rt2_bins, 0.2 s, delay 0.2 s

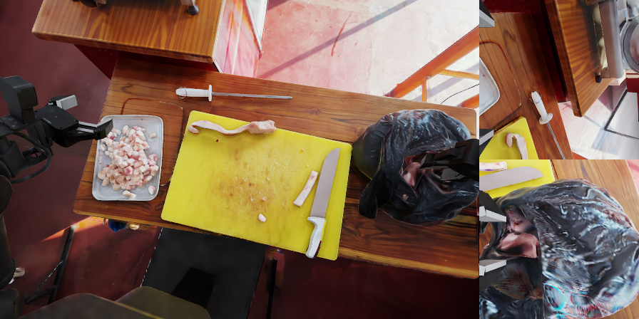R 456 -484 207, 0 0 -100, -17 -99 0, 46. L 351 333 199, 77 -21 -60, -25 -97 2, 107. Camera 240 -70 734, 18 6 -98, 31 -95 0

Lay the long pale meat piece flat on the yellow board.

0 127 128 119 128 128 128 146 128 128 128 128 128 128 0
